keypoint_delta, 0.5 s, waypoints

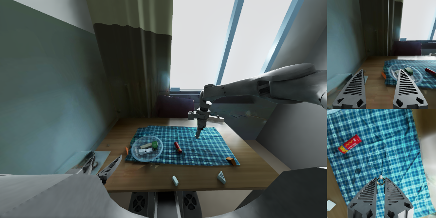R 276 527 562, -1 100 0, 32 0 95, 26. L -274 421 294, -2 24 97, 100 0 3, 118. Base. Camera 586, 0 45 89, 100 -1 0

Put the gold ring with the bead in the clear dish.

R326473460512501504488501499 L500500500 B500500500
